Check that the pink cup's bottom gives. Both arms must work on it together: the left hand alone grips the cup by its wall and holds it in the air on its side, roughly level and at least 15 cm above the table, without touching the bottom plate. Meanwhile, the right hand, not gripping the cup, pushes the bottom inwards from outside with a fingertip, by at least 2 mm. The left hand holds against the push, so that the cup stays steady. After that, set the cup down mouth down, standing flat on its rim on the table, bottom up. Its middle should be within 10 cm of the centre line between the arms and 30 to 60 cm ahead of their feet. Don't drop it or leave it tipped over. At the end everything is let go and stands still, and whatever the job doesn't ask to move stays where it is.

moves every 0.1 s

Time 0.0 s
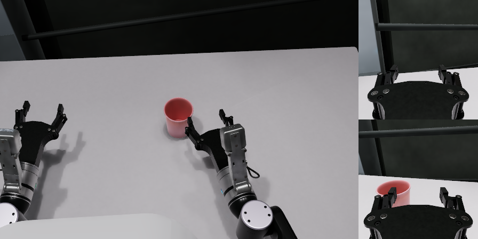C557 R516706388471505596404496471067e559689248 L428699391511495599401500511068e418693244

R504495492500496500493 L504495497497504506500
R508491483500493500493 L508489495494509512500
R513490479501492499489 L512484494494511515495
R511492478501491500493 L515485494494511515495
R511491478500491500489 L520487494493511514493
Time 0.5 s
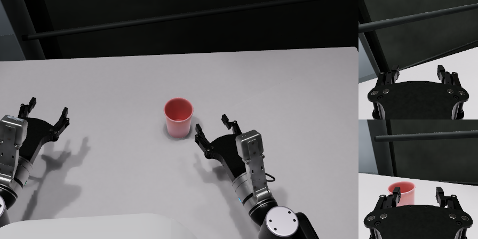C557 R519701379458504591409496459054e568686243 L432696389525510596405481527063e409691244

R511491478500492499493 L521486496494511514500
R510491477501491499489 L525488496494512515495
R509492477501491500493 L526490497494512515500
R509493478500492499489 L528490498494511514495
R508492478500491499492 L529492498494511514500
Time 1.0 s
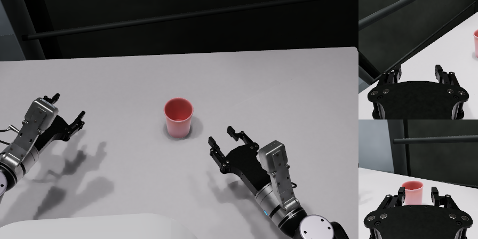C557 R522696368445503583417496445039e578680237 L445693386538531587420464548056e399686252

R507492478501491500489 L532493498494512515495
R507492478501492499492 L532494499494512515500
R506493478500491499489 L533494500494511514495
R506492478500491500493 L533495501494511514500
R506493478500491500489 L534497501494512515495
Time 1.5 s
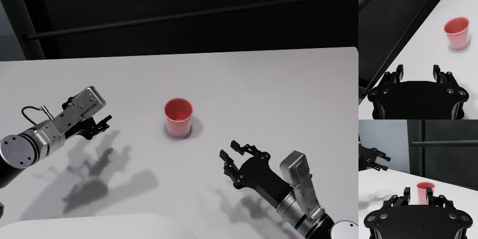C557 R525691357432502573427497432023e586673233 L461693385544552573442454567050e395679269

R504493477500491499492 L533498502494511515500
R504493478501491499489 L533499502494511515495
R503493478501491500493 L533500502494512514500
R503494478500492500492 L531501503493511514495
R503494478500492499495 L530502504493511515500
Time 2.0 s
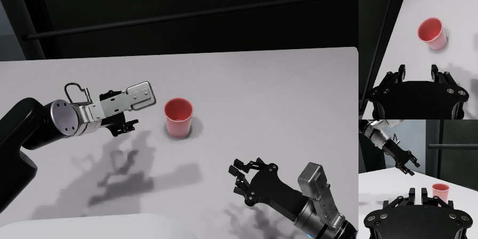C557 R526687346421501561439498421008e592667230 L477695384541572556470453583043e399668289

R502494478500491499490 L530502504494511515495
R501494478501491500494 L528503504494511515500
R500493478501491500500 L526504504494511515500
R500494477500491500500 L523504505494511515500
R500494477500491500500 L521504505494510515500
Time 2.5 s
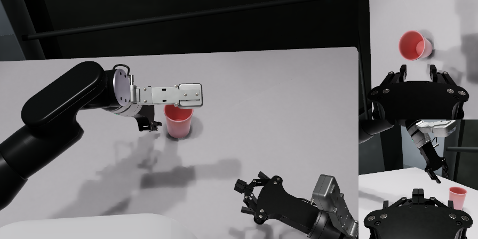C557 R526683335412500547453499412000e596661228 L490698385530587539499459591039e411654306

R500495480500492500500 L517504505494509514500
R500497487500495499500 L511502504496506510500e519471517
R499497489501496499500 L506502504497505508500e514472513
R498497488501496500500 L503502505498505508500
R499497490500496500500 L504502503498505507500
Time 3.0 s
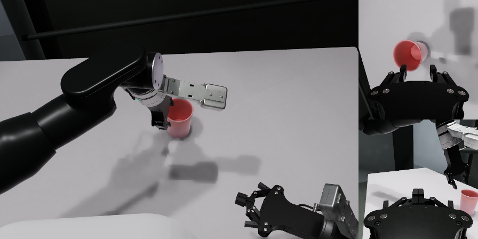C557 R525682328408500539461500408000e598658227 L495700386519594529515467593039e422641314

R500498491500496500500 L505502502498504506500
R500498493 L503501502498503505500e512481506
R500500497 L503502502497504507500e517476507
L501502506497506510500
L503503504496507510500
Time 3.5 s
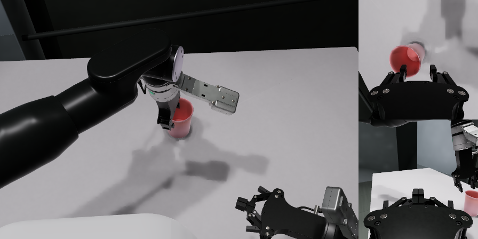C557 R525681326407500537463500407000e599657227 L498702386510597522527476593039e431634316

L502502503498504506500
L499500502e507490501
L498499501e501492501
L497498503
hold
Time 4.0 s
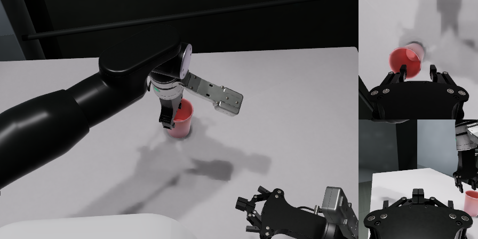C557 R525681326407500537463500407000e599657227 L498702387507598521530478593039e435631317

hold
hold
hold
hold
hold
L501509502
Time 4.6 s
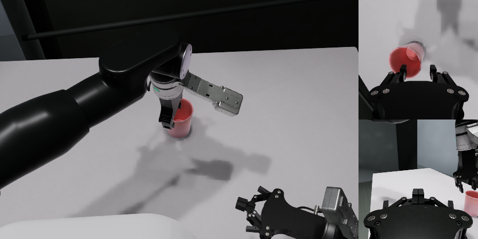C557 R525681326407500537463500407000e599657227 L498703387507597521530478593039e436631317

L501518504
L501527502
L500528501
L500523500
L500519500e507503499
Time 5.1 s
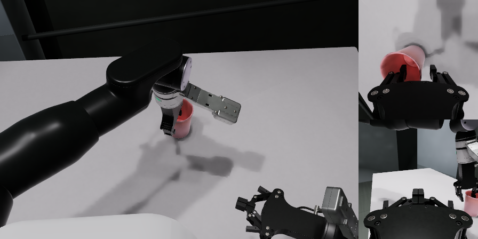C557 R525681326407500537463500407000e599657227 L499713388507597521530478593039e439636316

L501516500e507501499
L498513502
L499508501
L500508499
L501508499
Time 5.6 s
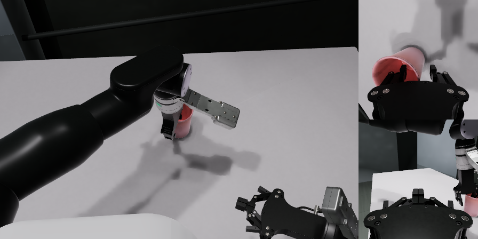C557 R525681326407500537463500407000e599657227 L499718389507597521530478593039e441637315

L501507499
L500507499
L500507500
L500508500
L500508499
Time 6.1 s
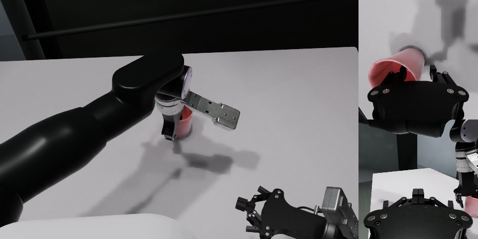C557 R525681326407500537463500407000e599657227 L499719390507597522530477593039e442638315

L500508498
L500507497
L499507496
L499507496
L499507496
L499507496
L499507496
L499507496
L499507496
L499507496
L499507496
L499507496
L499507496
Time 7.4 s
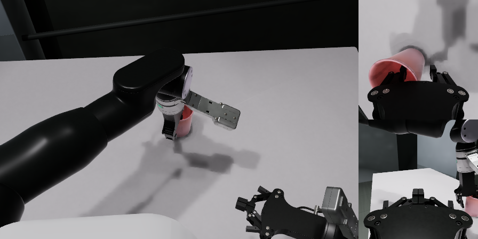C557 R525681326407500537463500407000e599657227 L499719390507597522530477592039e443638315

L499504496499500500485
L499501496499500500485
L499502496499500500466
L499502497499500500474
L499502498499500500486
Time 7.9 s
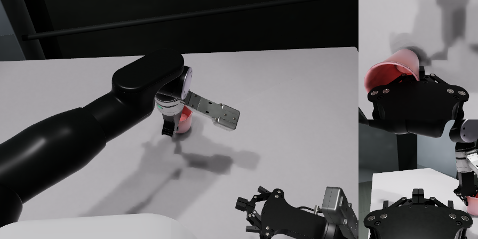C557 R525681326407500537463500407000e599657227 L499719389507597522530477593003e442638315

L500502498
L500502498
L500502498
R497499500500498500500 L500495499
R494498501500496500500 L500489499
R491498503500495500500 L499478497498499492499
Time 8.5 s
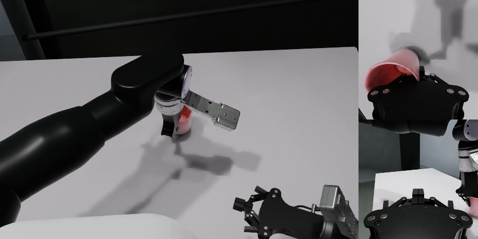C557 R523681326406500533467500406000e599658229 L499717388509598520530478593003e439637315

R490498503500496500500 L498471495497499484499
R489497503500496500500 L491468491497498481499
R488497502500496500500 L491469484497498480499
R487497502501496500500 L489472478497498481499
R486498502501496500500 L487476474497498483499e445504484
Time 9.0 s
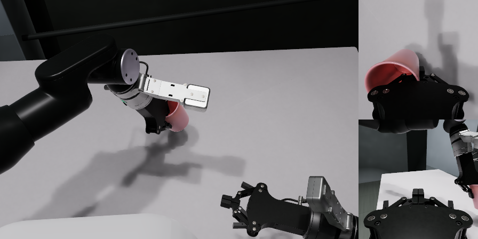C557 R518680327404500527473500404000e600660234 L495704380539591514519477595003e413638313

R490498502500497500500 L490484479498499488499e461501487
R490498502500497500500 L488485480498499489499
R489499501500497500500 L488482475498499487499
R489498501501497500500 L486484476498499487499
R488498501501497500500 L487486473498499488499
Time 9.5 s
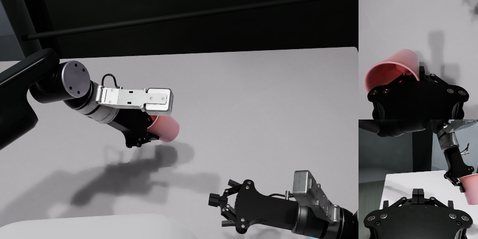C557 R512680327402500521479500402000e599662238 L489696368558581511512478597003e393641303

R487498502500497500500 L486486471498499487499
R487498502500497500500 L486486471497499487499
R487498501501497500500 L485488471497498487499
R486498501 L485487470498498487499
R486498501500497500500 L484489469498499488499
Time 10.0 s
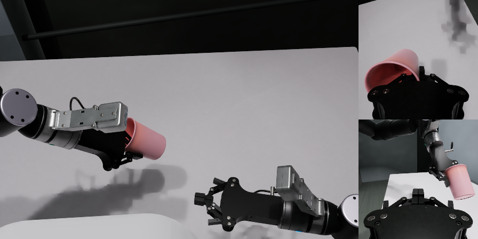C557 R506679327401500517483500401000e598665243 L482689353575566509505481598003e378645287

R485498501500497500500e498504512 L484489469497499487499
R484498502501497500500 L484489469497498486499
R485499501500497500500 L484492472498498488499
R484498502500497500500 L485492471497499487499
R483498501501497500500 L485491469496498485499
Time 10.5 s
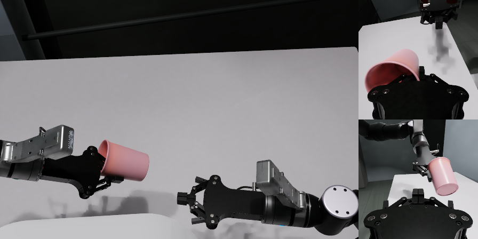C557 R498679327401501511489499401000e596668248 L474683338589546507499486599003e367644268

R486497501501497501500 L486495476497498489499
R484498502500497501500 L487496474497498488499
R480498502500497500500 L488492472497498483499
R485497501 L490498480497499490499
R485497501501497500500 L493501484496499490499
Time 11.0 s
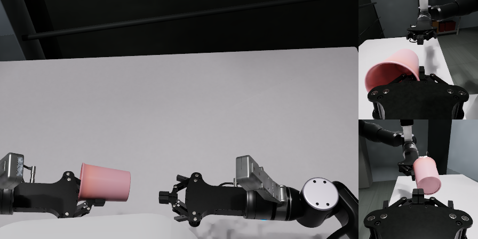C557 R491679328400500506494499400000e593672253 L469679327597525508494491599003e363640255

R481499500500496500500 L494494482496498484499
R486498501 L494501487496498490499
R487498501501498500500 L497504492496499491499
R486499501501498500500 L500499495498499488499
R485498500500497501500 L500502495497499489499
